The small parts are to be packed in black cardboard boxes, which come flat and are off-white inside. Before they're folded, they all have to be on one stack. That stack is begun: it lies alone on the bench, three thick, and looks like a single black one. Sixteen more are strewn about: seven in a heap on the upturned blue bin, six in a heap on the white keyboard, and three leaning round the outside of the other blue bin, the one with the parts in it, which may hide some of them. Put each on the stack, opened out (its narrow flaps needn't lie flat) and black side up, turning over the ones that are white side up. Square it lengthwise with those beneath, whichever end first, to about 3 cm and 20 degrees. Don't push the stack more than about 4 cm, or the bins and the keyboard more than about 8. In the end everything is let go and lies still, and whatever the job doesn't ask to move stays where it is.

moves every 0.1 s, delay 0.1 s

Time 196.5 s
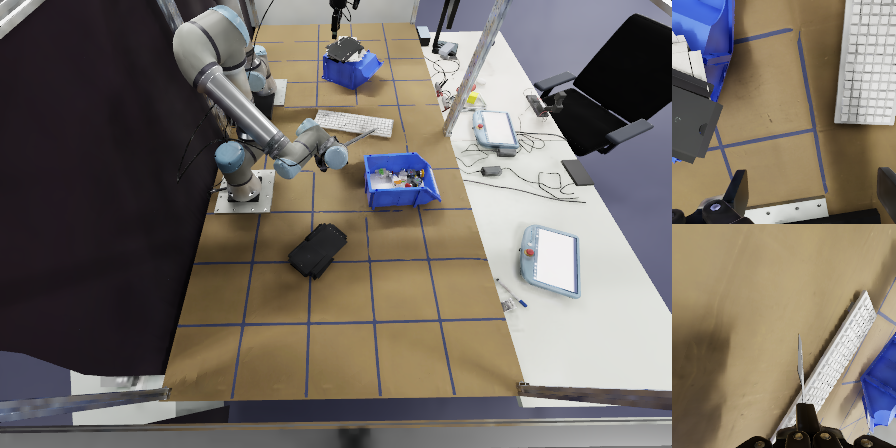C560 R498717463503565576455433559001 L496668596491600503484502401087

R444458429490489495499
R449464445492490496499
R460472462495492497499
R473482476497495498499
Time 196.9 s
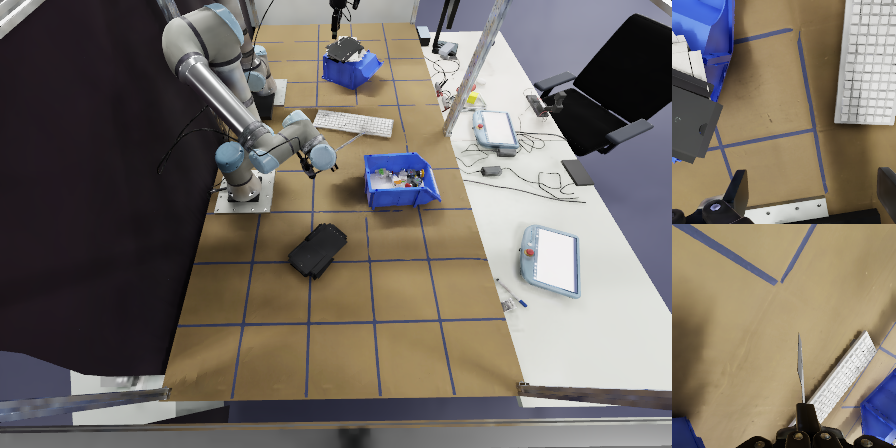C560 R486707445500572570446441561001 L496668596491600503484502401087

R484489487498497499499
R492494494
R496497497
R498499499
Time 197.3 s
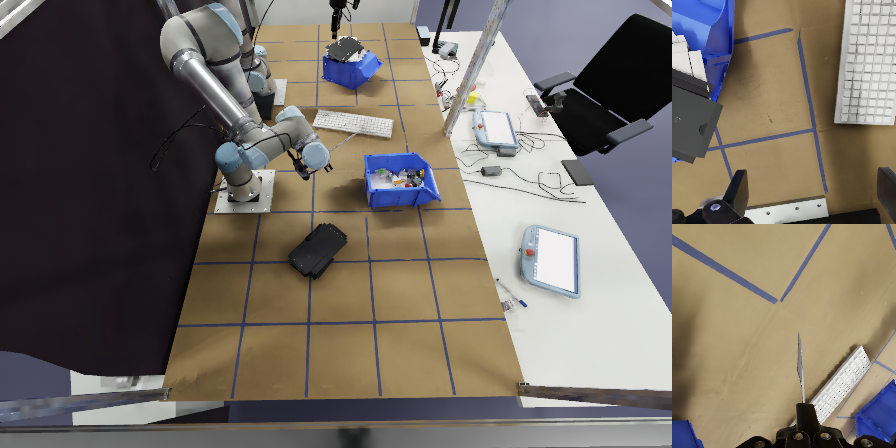C560 R481704440499573568444443560001 L496668596491600503484502401087

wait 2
R500500496500500501499
R503498486501499503499
R506496470501498506499
R509495450502497510499
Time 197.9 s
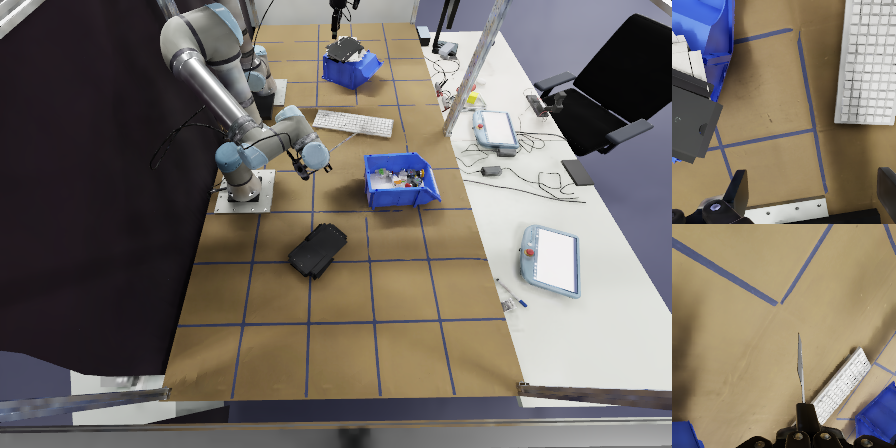C560 R481703439498574568444443560001 L496668596491600503484502401087

R511495429503496513499
R512497409504495516499
R511502391505493519499
R508508377506492521499
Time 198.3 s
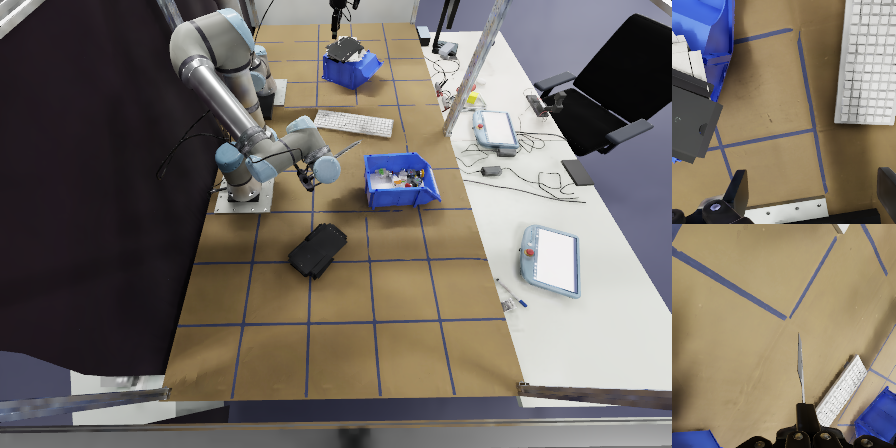C560 R484702423489572569448437557001 L496668596491600503484502401087

R503515366508490522499
R501515395507492517499
R495521392508491517499
R489528390510491517499
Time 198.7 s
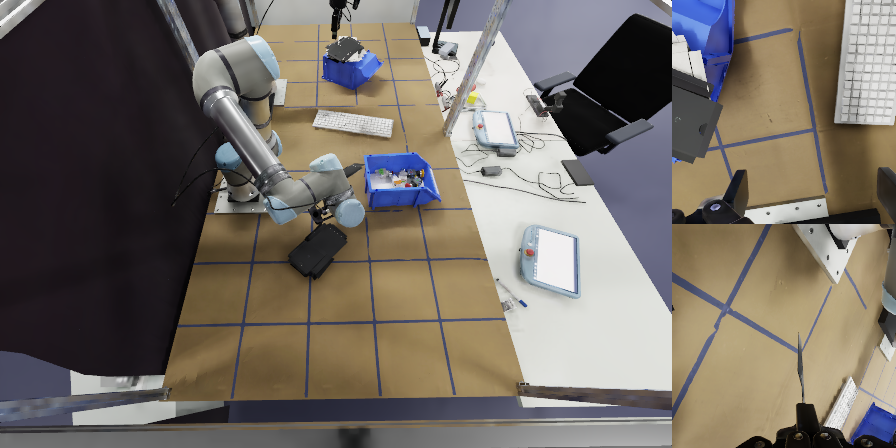C560 R485704394472565571456426550001 L496668596491600503484502401087

R483536383511490517499
R476543380513489517499
R480536409510492513499
R476539415510492512499
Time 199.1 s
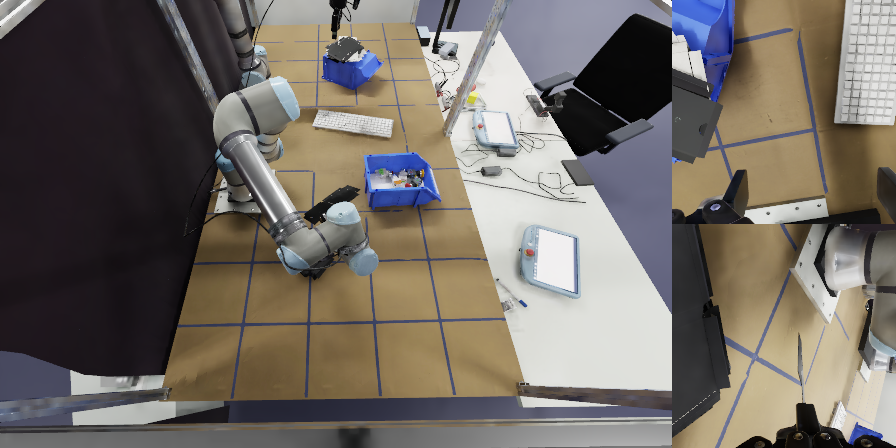C560 R482711367458554573463416540001 L496668596491600503484502401087

R474540424510492511499
R473540429510492510499
R474537439510493508499
R480530454508495506499
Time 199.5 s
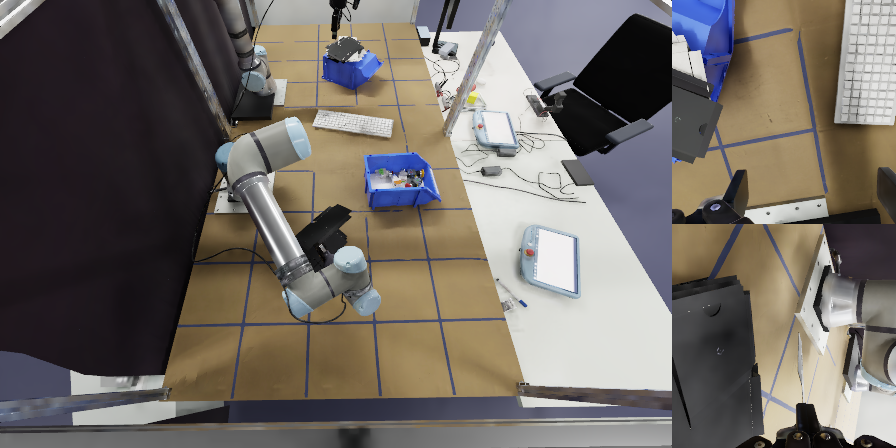C560 R477720348448543574469410531001 L496668596491600503484502401087

R486521470505497504499
R492513483503498502499
R496508492
R498505496
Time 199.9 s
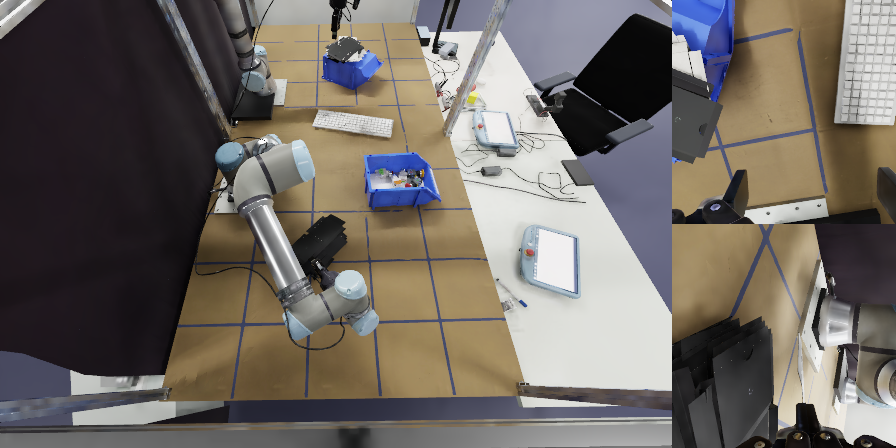C560 R473725339444538574472408526001 L496668596491600503484502401087

R499504499
R500503500
R500502500
hold
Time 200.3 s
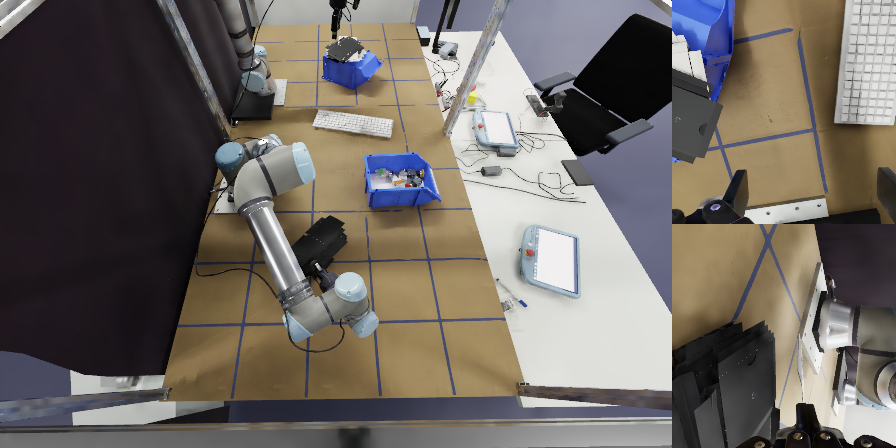C560 R472726338444537574472407525001 L496668596491600503484502401087

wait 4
R501506500
R500512500
R500517500
R500521500
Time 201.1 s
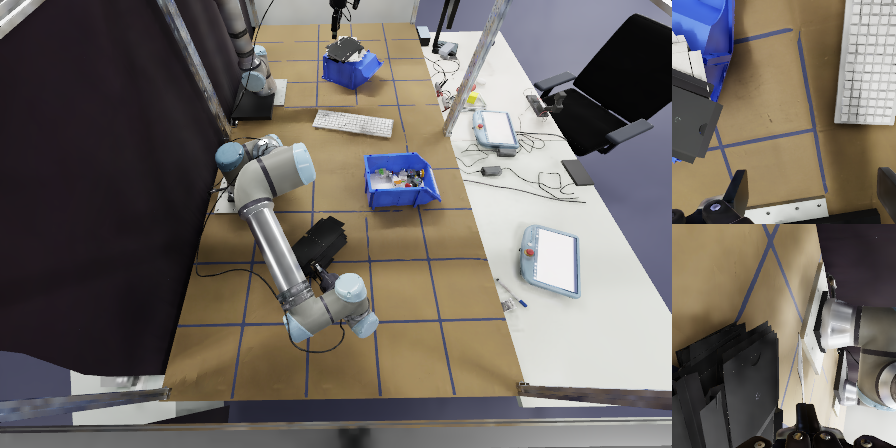C560 R472727338444537574472407525001 L496668596491600503484502401087

R500524501
R500519501
R500516500
R501513500
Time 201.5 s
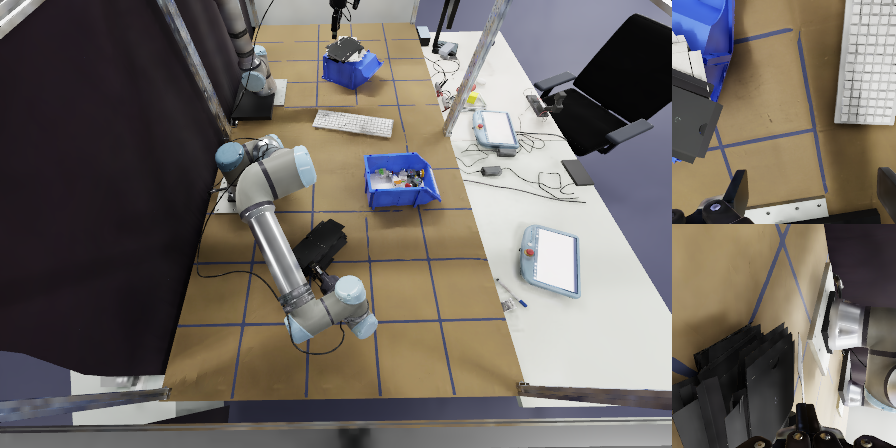C560 R472732338444537574472407525001 L496668596491600503484502401087

R501510499
R502509499
R502507499500500501527
R502506499500500501527
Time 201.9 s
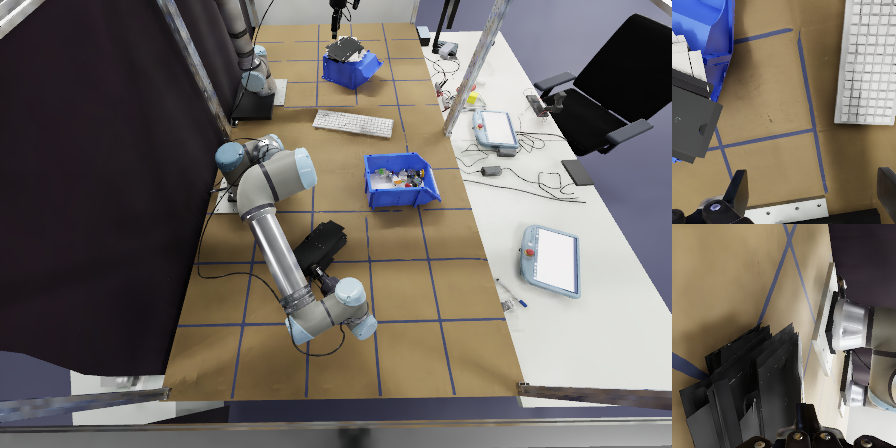C560 R472735337444537574472407525001 L496668596491600503484502401087

R501504500495500495527
R501503500490500489527
R504503497485500483520
R508501493481501480505
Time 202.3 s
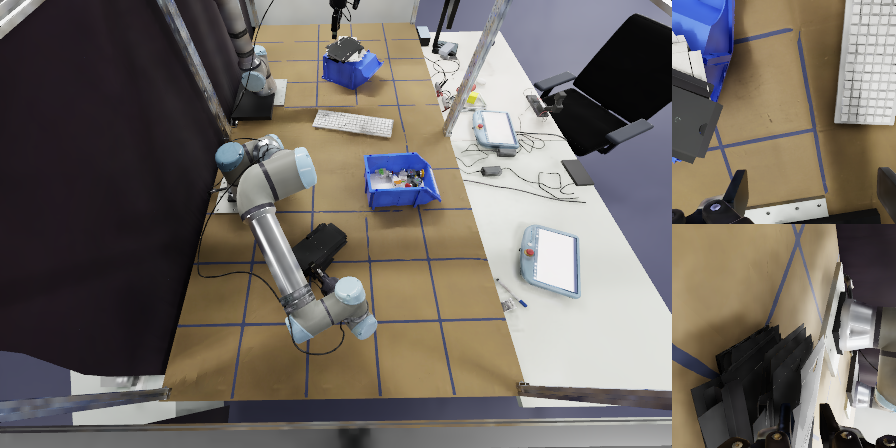C560 R473736337445541573469409528025 L496668596491600503484502401087

R512500490485501483500
R514499487489500488500
R515499487494500493500
R515498487497500497500
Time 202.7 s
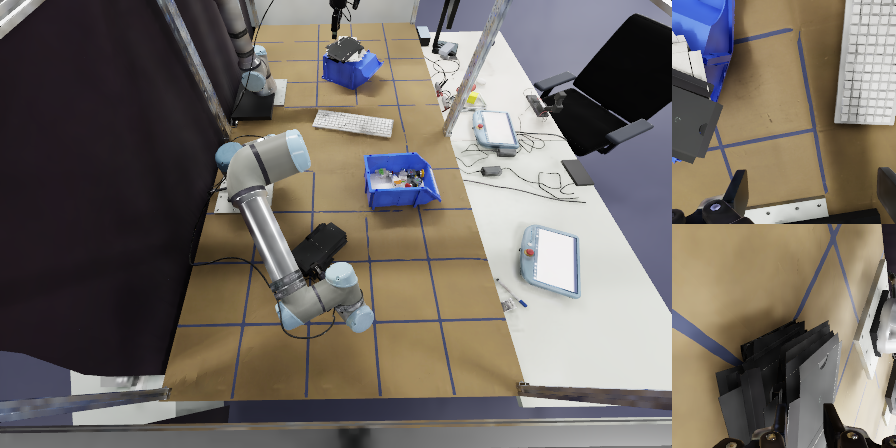C560 R475737335452557567457419539028 L496668596491600503484502401087

R514498487
R512494490
R510489492
R508483494
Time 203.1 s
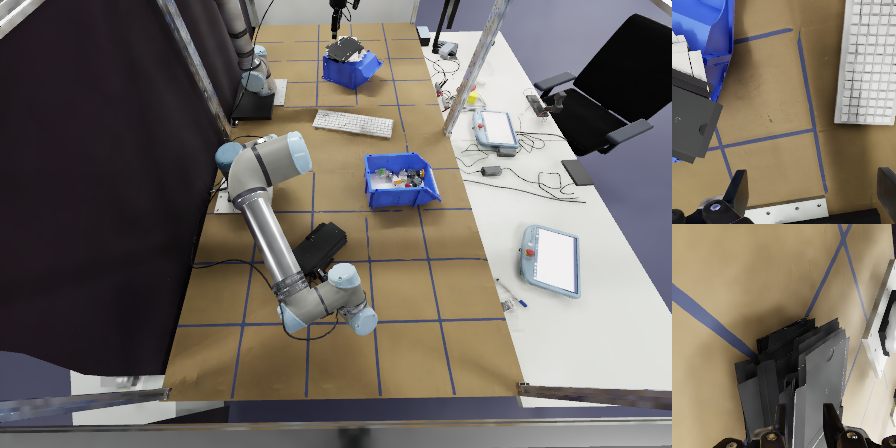C560 R479736332453560565455420541028 L496668596491600503484502401087

R507480495
R507478495
R507477495
R505481496
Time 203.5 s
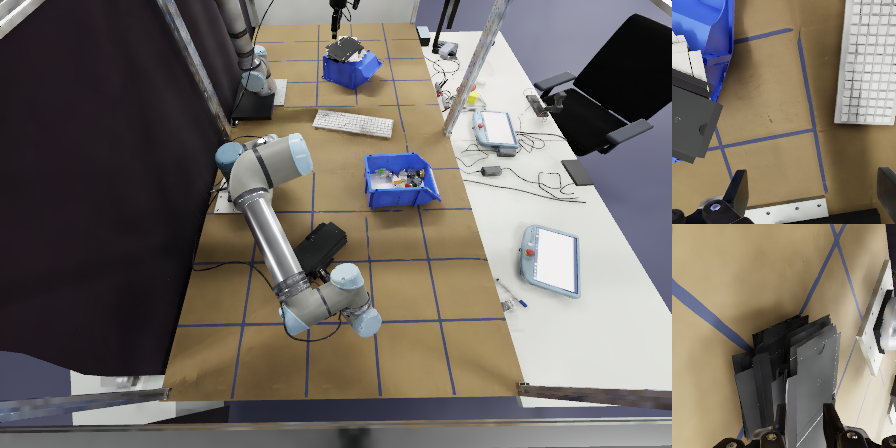C560 R480732330453560565455420541028 L496668596491600503484502401087

R504487498
R502492499
R501496500
R501498501
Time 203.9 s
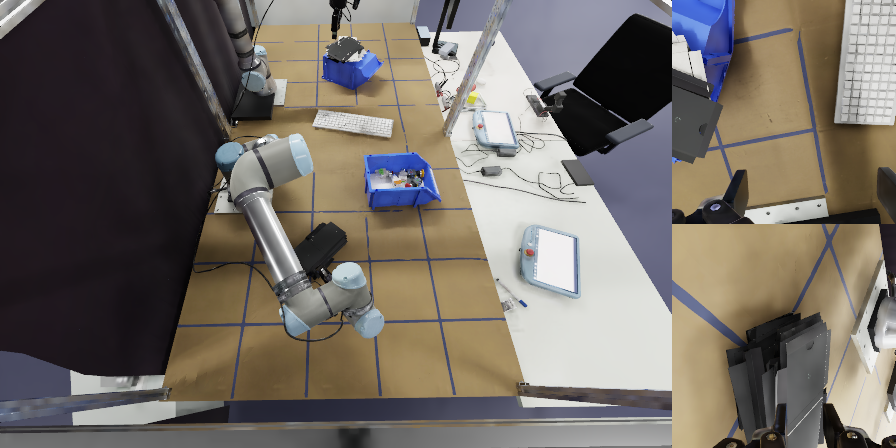C560 R481728329453560565455420541028 L496668596491600503484502401087

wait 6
L503499505
L513495520498498502500
L525489543496497503500
L538484572492494504500
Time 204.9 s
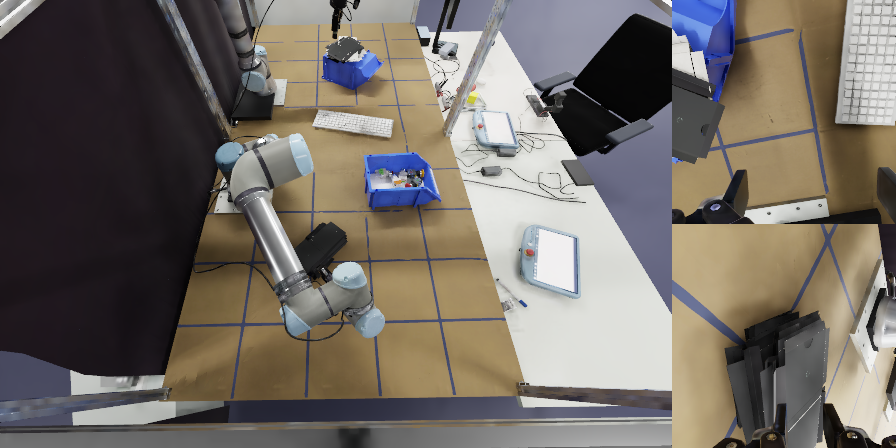C560 R482728330453560565455420541028 L497668598491600503485501401087

L547479601489492505500
L549476628486490505500
L537481606489492503500
L531481621488491502500
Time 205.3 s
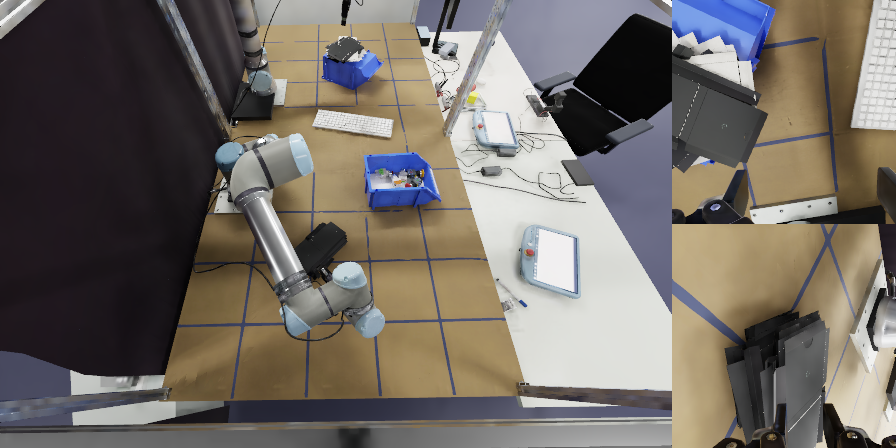C560 R482728330453560565455420541028 L507663619487599494491493401087

L522481632487491501500
L514486606489493500500
L507486616488492499500
L499488614489492498500
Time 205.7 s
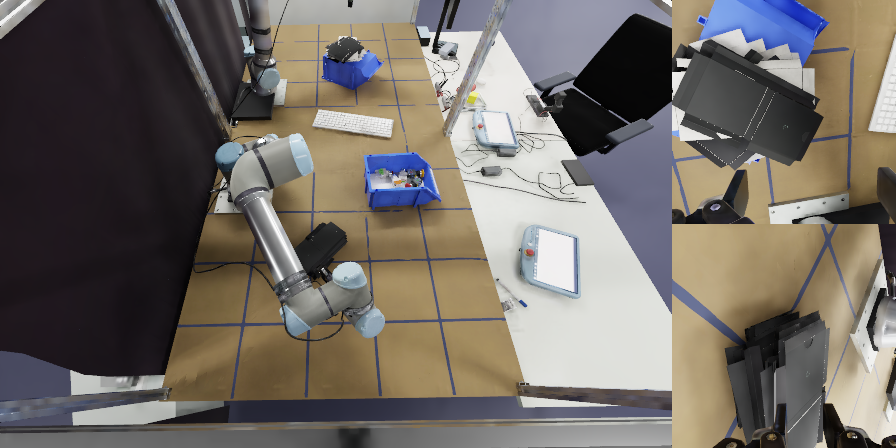C560 R482728330453560565455420541028 L513659648487598483498483402087

L494489609489492497500
L492491590492493497500
L493494562494495498500
L495497538497497499500
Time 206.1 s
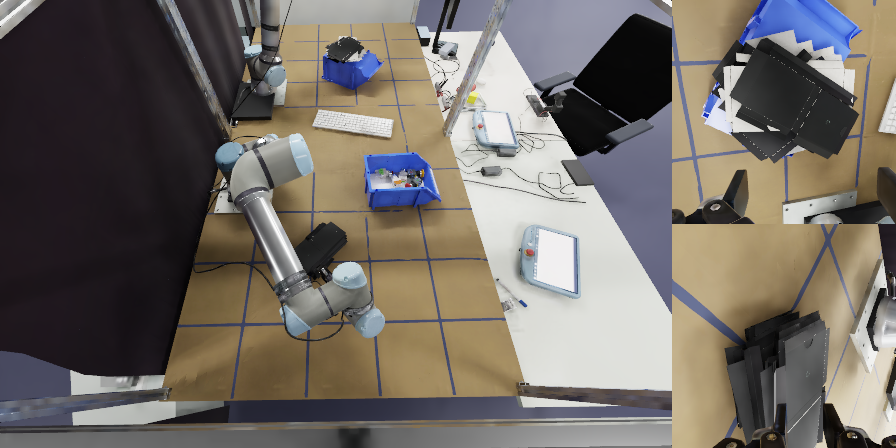C560 R482728330453560565455420541028 L512656673490596474503474403087

L497499520
L498499510
L499500505
L500500502
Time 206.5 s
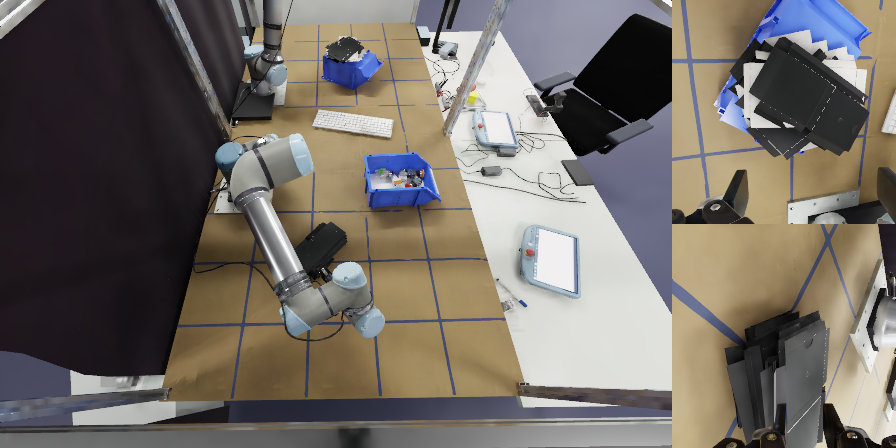C560 R482728330453560565455420541028 L511655680491596472505473404087

hold
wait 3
R502499503501499499500
R507497512503498496500
R515493526507496492500
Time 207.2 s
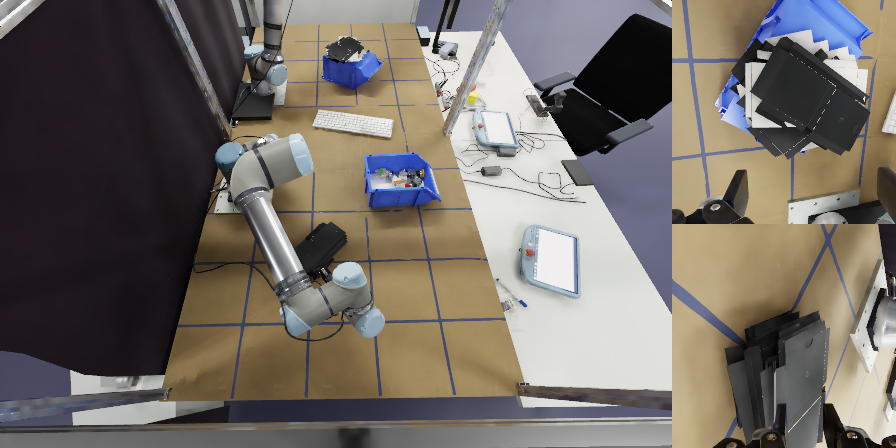C560 R482728330453560566455420540028 L511655680491596472505473404087

R524488545511494487500
R533483563516491482500
R540478582520489478500
R545474599523487473500
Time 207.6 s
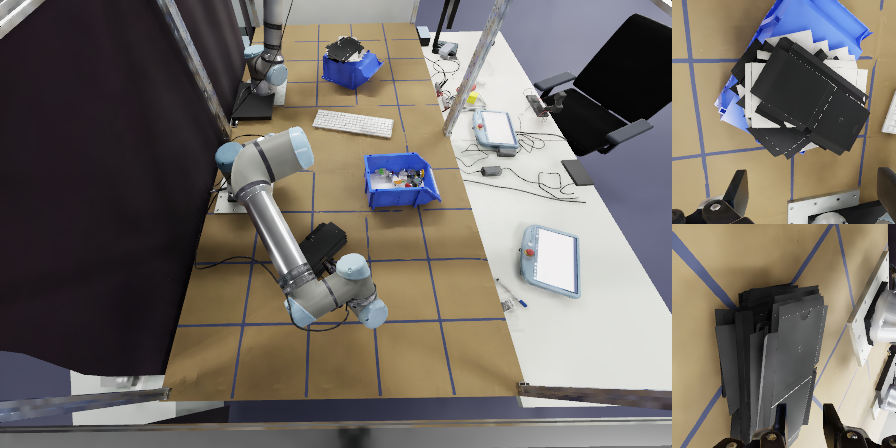C560 R487725339456558568446422532028 L511655680491596472505472404087

R547470614526485470500
R536476591521489476500
R535473599522488474500
R533470608524488471500
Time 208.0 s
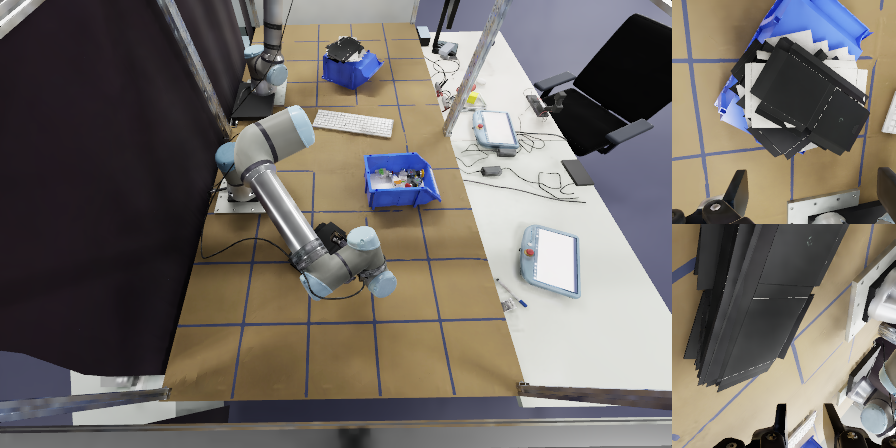C560 R497719363460553575427432510028 L511655680491596472505472404087

R533466623526487467500
R525473600521490473500
R522471606522491471500
R518470610523491470500
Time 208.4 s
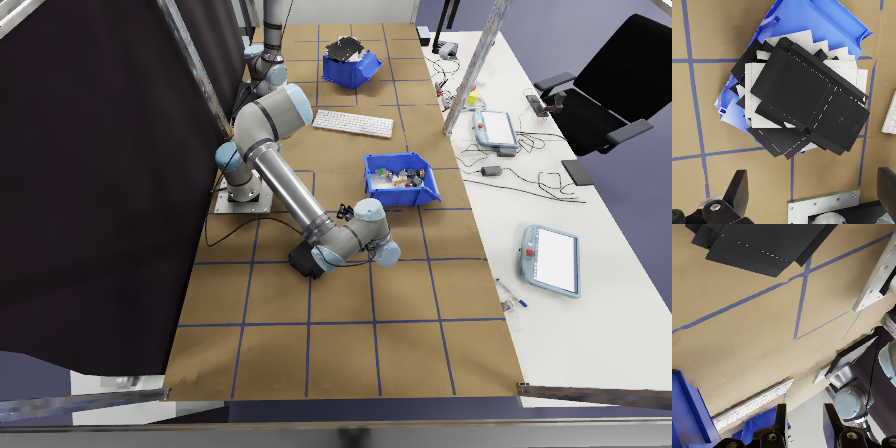C560 R504712389465547581413452490028 L511655680491596472505472404087

R515468619524491467500
R511467624525491466500
R506468621524492466500
R502470613522494468500
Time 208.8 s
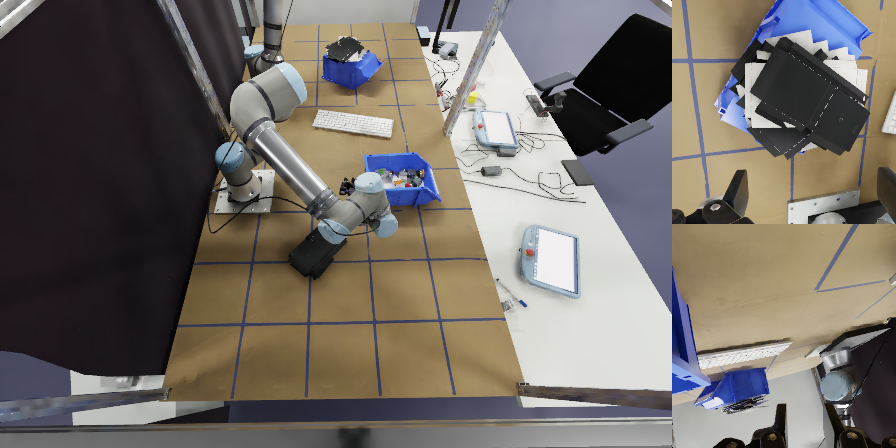C560 R508705416470539587405479476028 L511655680491596472505473404087

R498474601519495471500
R496478586516497475500
R495483569513498480500
R496488550509498485500
